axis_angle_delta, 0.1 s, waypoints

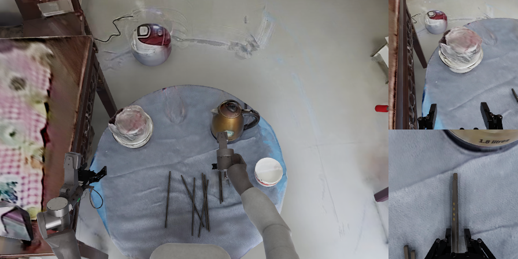R 528 -168 12, 23 -1 -97, -6 -100 0, 21. L 468 337 264, 78 -22 -59, -25 -97 3, 70. Camera 38 -11 1358, 46 -3 -89, -6 -100 0

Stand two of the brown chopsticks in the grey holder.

right position: 0.0 0.5 0.2; rotation: 0.98 0.20 -0.04 0.3; gripper: 2.1
